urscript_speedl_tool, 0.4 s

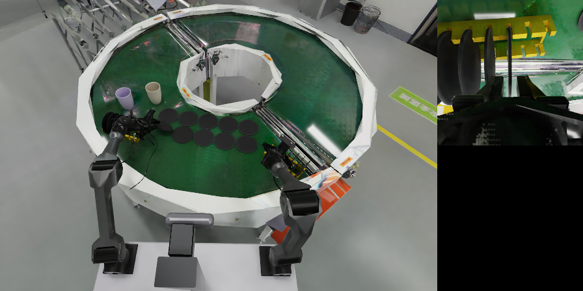R 304 896 565, 41 72 56, -72 -12 68, 15. L -291 938 763, 48 66 58, -43 75 -51, 18. Camera 1011, 2 83 56, 100 -3 0

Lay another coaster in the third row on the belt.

speedl(in_tool([0.000, -0.001, 0.001, 0.00, 0.00, 0.00]), a=5) # right
rq_move(208) # right
speedl(in_tool([-0.001, -0.002, -0.001, 0.00, 0.00, 0.00]), a=5) # left
rq_move(199) # left
